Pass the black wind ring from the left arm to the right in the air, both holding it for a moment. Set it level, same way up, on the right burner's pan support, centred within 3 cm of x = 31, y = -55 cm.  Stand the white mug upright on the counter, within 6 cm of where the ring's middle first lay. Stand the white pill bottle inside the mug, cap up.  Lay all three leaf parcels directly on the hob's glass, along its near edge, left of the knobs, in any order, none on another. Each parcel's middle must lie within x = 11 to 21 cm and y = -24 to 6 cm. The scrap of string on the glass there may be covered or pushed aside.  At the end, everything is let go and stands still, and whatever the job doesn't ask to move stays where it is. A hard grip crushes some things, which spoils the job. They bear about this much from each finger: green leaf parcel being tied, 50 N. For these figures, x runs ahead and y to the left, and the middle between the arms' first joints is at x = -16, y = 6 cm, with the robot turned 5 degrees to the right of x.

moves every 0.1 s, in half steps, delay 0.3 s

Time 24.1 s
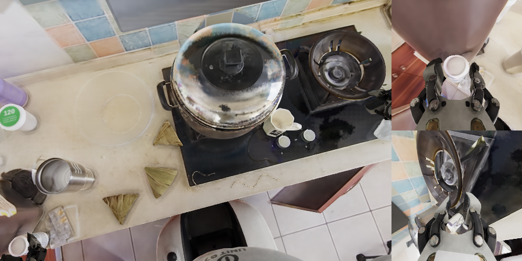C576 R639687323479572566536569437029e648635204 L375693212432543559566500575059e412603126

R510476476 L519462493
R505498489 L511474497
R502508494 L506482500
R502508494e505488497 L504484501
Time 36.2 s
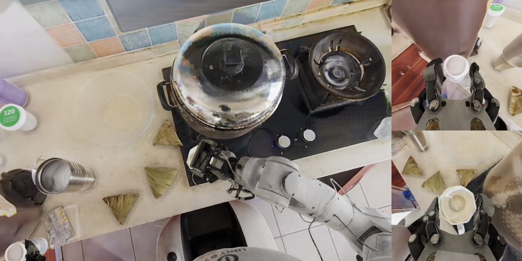C576 R498685276425559530538502592081e613671224 L381682211432542559566500575059e419595121

R429494526499502496490
R430494529
R430494531501502498490
R432498531501504498490
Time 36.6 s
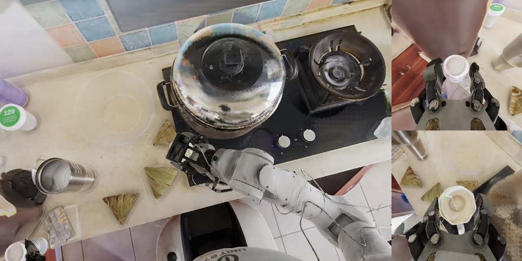C576 R485683281427560531539500592081e597675231 L381682211432542559566500575059e419595121

R432498531501504498490
R432500531501504498490
R433500534501504498490
R434504532501504498490
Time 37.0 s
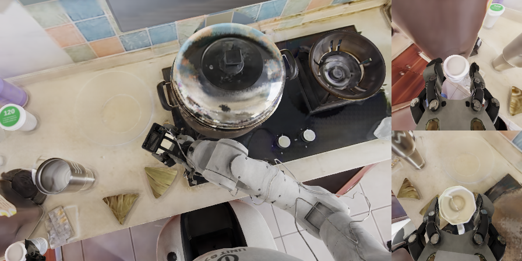C576 R471683287428562533541500591081e583674237 L381682211432542559566500575059e419595121

R433504534501504498490
R434508532501504498490
R433508534501504498490
R436512533499504498490
